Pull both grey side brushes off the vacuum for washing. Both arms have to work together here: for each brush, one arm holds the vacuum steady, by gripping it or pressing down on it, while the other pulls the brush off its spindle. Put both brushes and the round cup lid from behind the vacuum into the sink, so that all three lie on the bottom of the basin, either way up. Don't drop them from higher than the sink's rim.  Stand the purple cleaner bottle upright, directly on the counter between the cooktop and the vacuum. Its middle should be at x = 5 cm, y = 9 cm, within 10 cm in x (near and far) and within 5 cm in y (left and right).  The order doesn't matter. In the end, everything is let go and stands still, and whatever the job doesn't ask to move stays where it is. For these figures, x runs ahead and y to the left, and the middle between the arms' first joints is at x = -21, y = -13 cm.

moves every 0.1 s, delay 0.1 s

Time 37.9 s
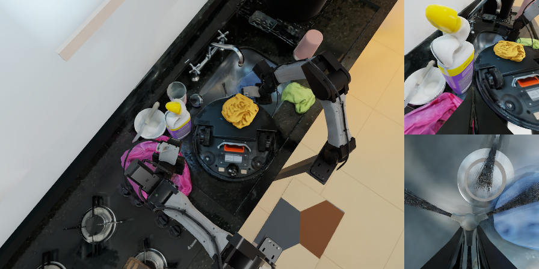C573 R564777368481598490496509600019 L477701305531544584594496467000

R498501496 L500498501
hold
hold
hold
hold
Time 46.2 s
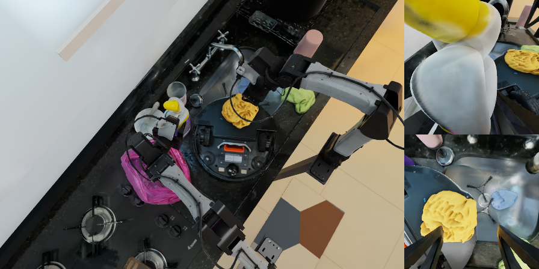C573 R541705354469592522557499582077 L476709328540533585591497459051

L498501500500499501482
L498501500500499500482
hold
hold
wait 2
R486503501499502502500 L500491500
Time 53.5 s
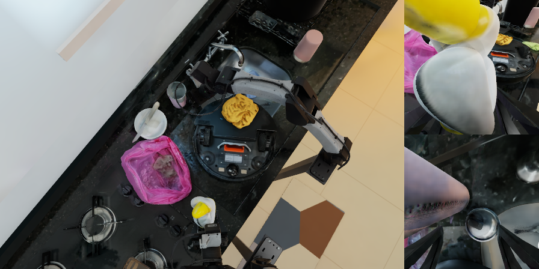C573 R490735361453588510571532562077 L500704247493531595600497508088

R506513499497497496500 L497503498498498500506
R502515497498496497500 L499500487498498501500
R501516496499496497500 L500496476498498501500
R500515497500496497500 L497485471497499507500
R499514498500497498500 L491475471496502517500
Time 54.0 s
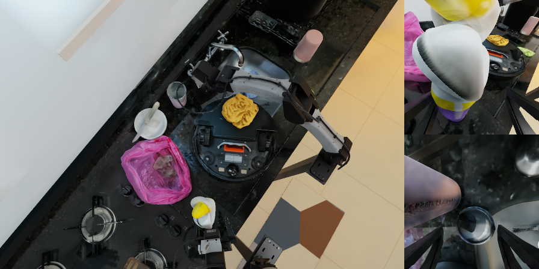C573 R491740361456589506572531562077 L503705240494534594597479514093

R499513498500497498500 L491474473493502520500
R499511498500497498500 L491478477490501521500
R498509498500497498500 L492483480488501518500
R499506498501497499500 L494491486489501514500
R500503497501497499500 L496493488489501511500
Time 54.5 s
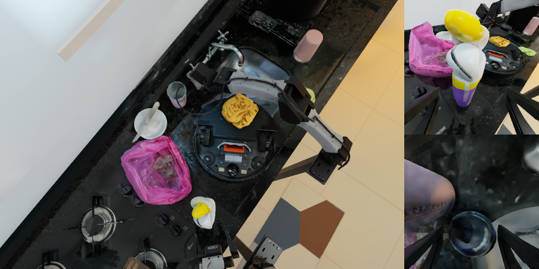C573 R491744361457590506572531562077 L502697232488537592598489517093

R501502497500497499500 L498493489490500508500
R501502497 L497491488490499507500
R501502497 L497491489490499507500
R501502497 L497492489490500506500
R501502498 L498492489491500506500
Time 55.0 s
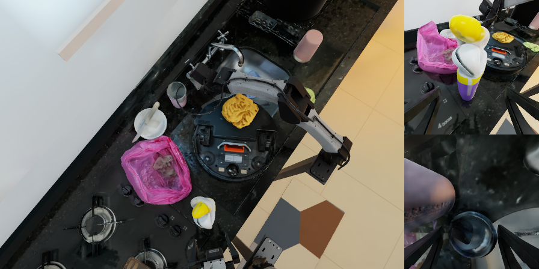C573 R491744361457590505571530563077 L502694229485543589597491521093

R501502498 L498493489491500505500
R500501498 L498495491492500506500
L497497494493501506500
L498497495494501506500
L498497496494501505500
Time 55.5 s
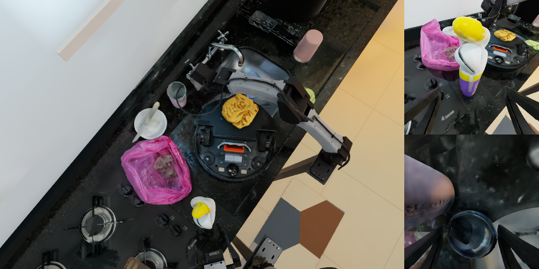C573 R491745361458590505571530564077 L502693227484545588597492522093

L498497496494502505500
L498497496494502505500
L499498497496501504500
L500500499497501503500
L500500499
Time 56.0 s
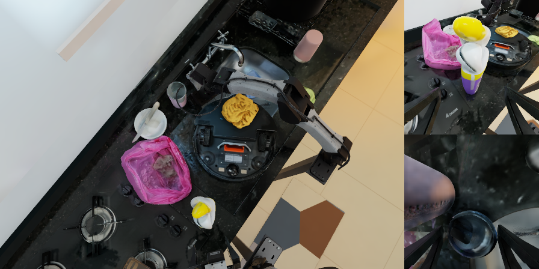C573 R491745361458590504571530564077 L501692226483548586598497522093

hold
hold
hold
hold
R500500500500500500467
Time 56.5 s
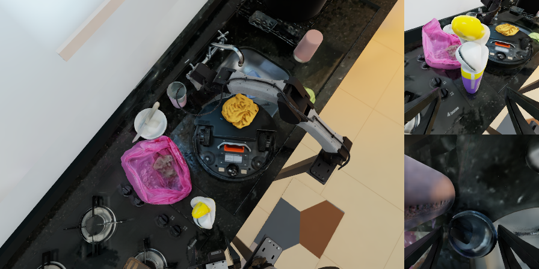C573 R491745361458590504571530564077 L501692226483549585598498521093

R500500500500500500467
R500500500500500500484
R500500500500500500487
R500500500500500500487
R500500500500500500487
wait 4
R500493500501501501490
R500487501501501503490
R500480501502502504490
R500474501502502505490
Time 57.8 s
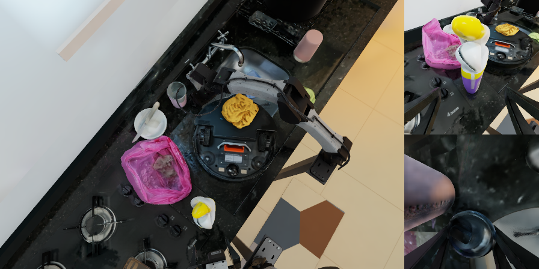C573 R491745361457590505571530564058 L501692226483549585598498521093

R502463499502502505490
R502451499502502506490
R508433496501501505490
R514421492500500502490
R527422489500494505490
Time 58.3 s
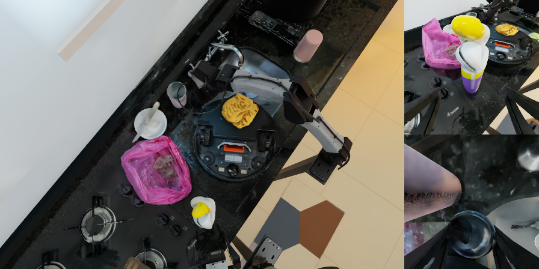C573 R496735358460592502572529563058 L501693226483549585598498521093

R535424490502489511490
R544438490502486511490
R544454493502486509490
R542469491501486507490
R530480490501489505490
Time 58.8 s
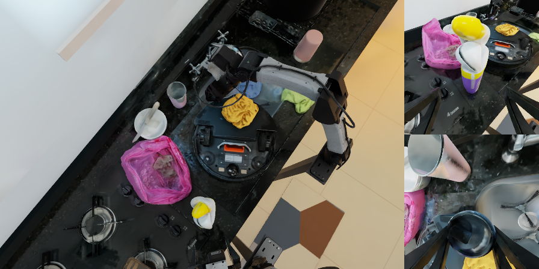C573 R511715354453588497561535571058 L501693226483549585598498521093

R530478490501489506490
R534474490501488507490
R541471490501487507490
R532474492501489507490
R533478493501488507490
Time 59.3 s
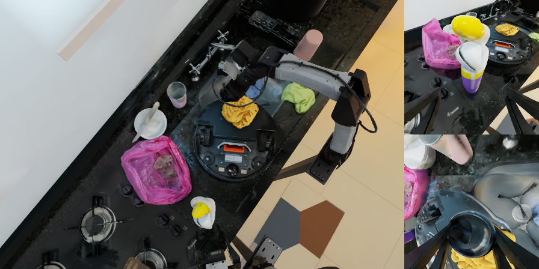C573 R523709352450586490551538578058 L501692226483549585598498521093

R538483493500487506490
R546484494500486506490
R533484496502488507490
R532486497502486508490
R536491499501483508490
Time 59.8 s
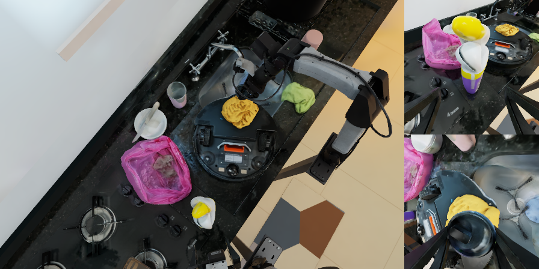C573 R537706352449584482539541582058 L501692226483549585598498521093

R544494503500482508490
R530492501502485509490
R526496502503484510490
R530500504502482509490
R537505508501481509490
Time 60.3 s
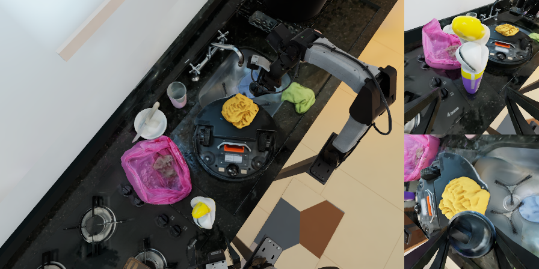C573 R551706354449581472523544587058 L501692226483549585598498521093

R531515516501479510490
R523522519503477511490
R515520517504479511490
R505523514504482509490
R496527514505485507490
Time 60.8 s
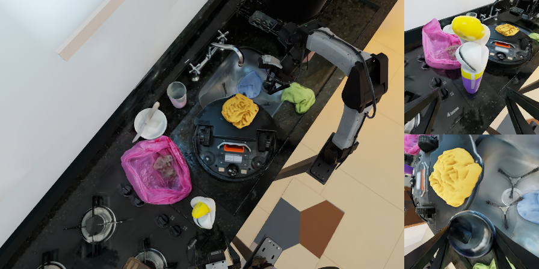C573 R562715360452578459503548588058 L501692226483549585598498521093

R493533513503487505490
R495525509502491503490
R491525510503491503490
R487527511504491503490
R484535512504491502490
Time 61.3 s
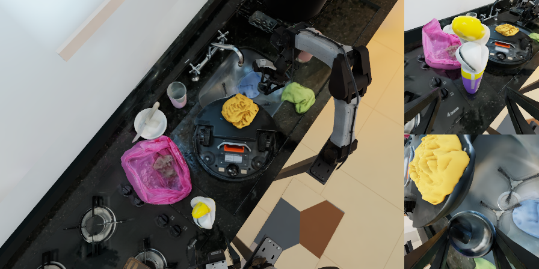C573 R560728366455576454489547588058 L501692226483549585598498521093

R488528505502492501490
R485527502502492501490
R482528504503491501490
R479535505503490501490
R485528501501492500490
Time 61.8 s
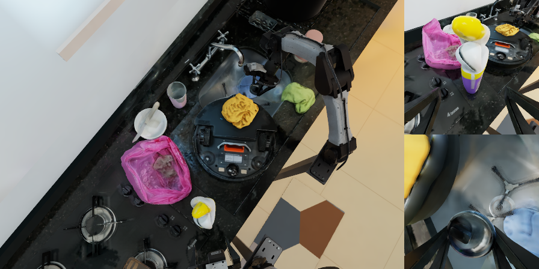C573 R554742369460577450481546587058 L501692226483549585598498521093

R484528497501492500490
R481528497503492501490
R476534494502491501490
R482527492501492500490
R482526489501493500490
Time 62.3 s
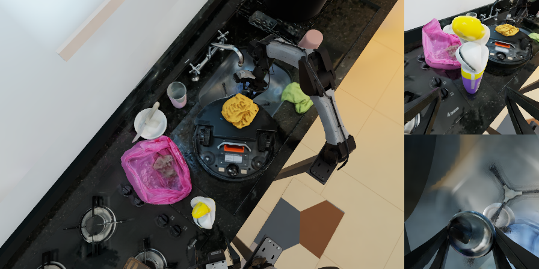C573 R548755368466577447474547584058 L501692226483549585598498521093

R479526489502493501490
R476529487502492501490
R481525486501493500490
R484521487501494500490
R485517491501495501490
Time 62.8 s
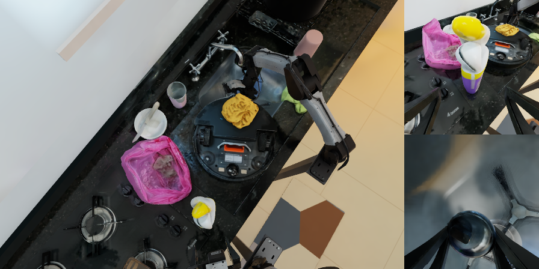C573 R541765364470578445467546582058 L501692226483549585598498521093

R485515492501496501490
R487515491501496500490
R489512491501497500490
R490510493
R492508494501498500490
